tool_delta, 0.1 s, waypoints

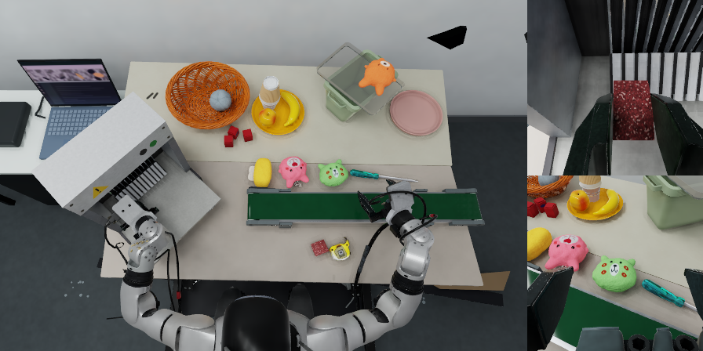R 289 808 271, -34 43 84, 93 1 37, 82. L -369 882 243, -63 51 59, 69 1 73, 25. Camera 1034, 0 93 36, 100 0 0

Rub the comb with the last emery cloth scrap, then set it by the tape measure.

R500500500501500500500 L483541475473500516475
